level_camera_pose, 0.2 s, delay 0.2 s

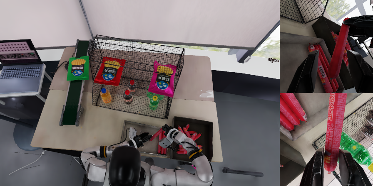R 155 991 256, -31 78 54, -70 -58 42, 17. L 63 1013 220, 86 14 49, 40 -77 -49, 38. Camera 1113, 1 90 44, 100 -1 0
R539748314469578554430442542017 L516753305586514549540423451038

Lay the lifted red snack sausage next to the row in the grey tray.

R533749316456577546421442521001 L516754305586514549540423451038
